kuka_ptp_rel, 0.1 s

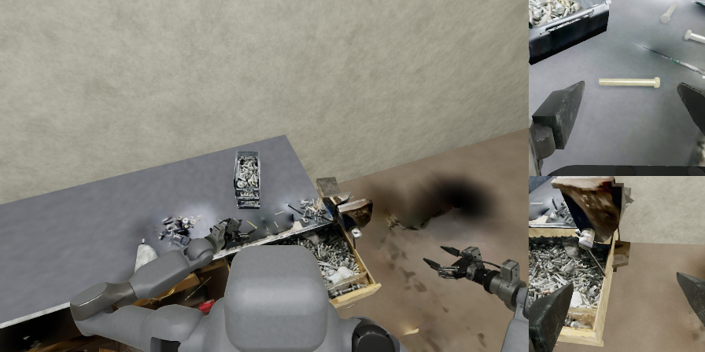R joints -125 39 110 93 42 -22 -75, 305 -561 225, 70 43 -57, 52 -85 -2, 88. L joints 26 -27 36 -113 -60 15 -11, 505 113 31, 67 -52 -53, -61 -79 0, 77. Camera -95 11 1166, 62 2 -79, 2 -100 -1

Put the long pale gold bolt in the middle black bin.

L: PTP_REL {A1 -0.02, A2 -0.09, A3 0.04, A4 0.18, A5 0.02, A6 0.00, A7 0.10}
L: GRIP(77.4)
